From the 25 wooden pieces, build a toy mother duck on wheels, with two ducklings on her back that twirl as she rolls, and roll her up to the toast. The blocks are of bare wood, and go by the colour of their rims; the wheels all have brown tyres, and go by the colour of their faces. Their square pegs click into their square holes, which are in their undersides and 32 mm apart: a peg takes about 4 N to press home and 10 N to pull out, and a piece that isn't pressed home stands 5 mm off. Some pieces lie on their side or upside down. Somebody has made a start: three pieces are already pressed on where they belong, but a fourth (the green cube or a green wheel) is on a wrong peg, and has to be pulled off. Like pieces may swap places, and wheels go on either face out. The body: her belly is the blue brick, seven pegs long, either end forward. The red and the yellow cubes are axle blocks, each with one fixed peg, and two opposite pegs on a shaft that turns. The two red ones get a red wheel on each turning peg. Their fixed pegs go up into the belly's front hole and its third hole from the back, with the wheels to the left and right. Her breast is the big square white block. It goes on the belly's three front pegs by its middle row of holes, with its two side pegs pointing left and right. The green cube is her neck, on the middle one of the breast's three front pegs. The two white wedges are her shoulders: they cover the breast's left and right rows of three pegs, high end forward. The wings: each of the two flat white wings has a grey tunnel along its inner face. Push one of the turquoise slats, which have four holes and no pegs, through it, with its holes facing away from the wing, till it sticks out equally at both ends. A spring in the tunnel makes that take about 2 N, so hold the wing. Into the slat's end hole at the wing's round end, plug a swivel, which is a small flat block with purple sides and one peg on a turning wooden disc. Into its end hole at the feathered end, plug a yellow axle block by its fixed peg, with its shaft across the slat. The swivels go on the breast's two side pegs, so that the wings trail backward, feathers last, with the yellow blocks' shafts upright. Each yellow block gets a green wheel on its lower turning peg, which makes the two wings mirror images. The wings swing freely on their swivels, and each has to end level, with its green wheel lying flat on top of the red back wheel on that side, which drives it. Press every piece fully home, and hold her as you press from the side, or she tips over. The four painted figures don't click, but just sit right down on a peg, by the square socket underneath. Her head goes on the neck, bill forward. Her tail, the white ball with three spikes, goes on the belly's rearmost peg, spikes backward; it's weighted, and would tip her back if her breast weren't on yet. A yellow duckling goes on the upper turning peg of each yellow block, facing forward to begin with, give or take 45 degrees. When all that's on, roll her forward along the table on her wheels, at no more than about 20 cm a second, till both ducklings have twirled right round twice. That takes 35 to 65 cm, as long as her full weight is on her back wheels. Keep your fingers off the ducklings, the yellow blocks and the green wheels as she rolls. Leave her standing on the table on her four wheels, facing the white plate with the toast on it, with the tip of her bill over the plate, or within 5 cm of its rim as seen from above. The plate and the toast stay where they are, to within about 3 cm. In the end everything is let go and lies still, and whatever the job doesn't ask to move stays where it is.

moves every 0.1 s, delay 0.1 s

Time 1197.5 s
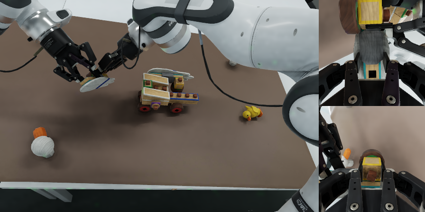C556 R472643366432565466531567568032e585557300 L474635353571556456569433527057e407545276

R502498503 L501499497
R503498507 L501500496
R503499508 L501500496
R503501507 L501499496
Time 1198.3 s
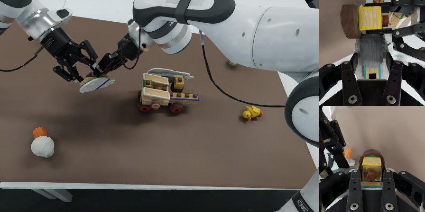C556 R473642366432566467532567567032e586556299 L475634353570555456569433527056e407545276

R498500501 L500499497
R498500501 L499500498
R498500501
R498500501
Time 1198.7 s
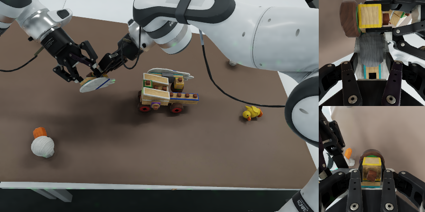C556 R472642366432565467532567567032e586556299 L475635352570555455569433527056e407545276

R498500501
R498500501
R498500501
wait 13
L497497502
L494494504
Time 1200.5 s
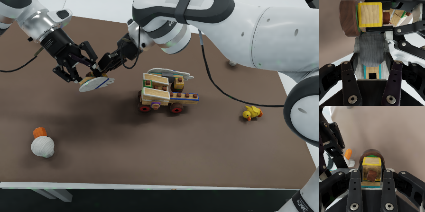C556 R472643367432565467532567567032e585557299 L474635352570555455569433527056e407545276

L488486508501500500495
L482478511501501500495
L481473514510509500478
L481472515518516500483
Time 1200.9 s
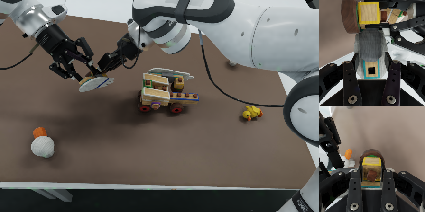C556 R472642367432565467532567567032e585557299 L471629354572555457568431526051e407544274

R502501499498504497490 L484480513533528501476
R503501498496508494490 L488488511543537501490
R506502495492518487490 L492494508544541502493
R508503490489526481490 L496498508542540503500
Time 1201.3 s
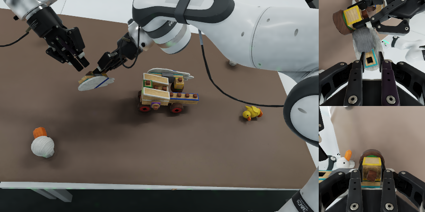C556 R472643368431566469537568562032e585556299 L467623357562568460566428480027e407543271

R512504485487533475490 L497500509540542504500
R518503481487537472490 L496501511539544505500
R523500480488540472490 L495500512538548506500
R526499481489542473490 L495499513537550506500
